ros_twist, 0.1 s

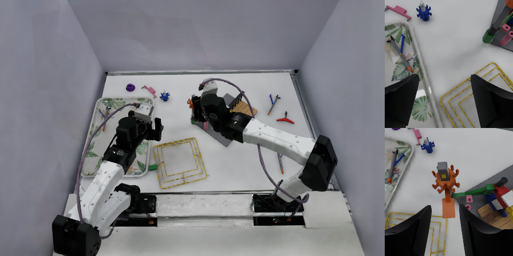R 330 20 252, 85 34 -41, 35 -93 -6, 40. L 289 215 193, 87 -32 -37, -33 -94 3, 75. Camera -173 54 959, 50 0 -87, -1 -100 0

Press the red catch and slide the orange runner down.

right_twist: {linear: {x: -0.029, y: -0.053, z: 0.037}, angular: {x: 0.08, y: 0.00, z: 0.03}}
right_gripper: {position: 0.042}
left_twist: {linear: {x: 0.032, y: -0.051, z: -0.042}, angular: {x: -0.07, y: -0.03, z: -0.30}}
left_gripper: {position: 0.070}
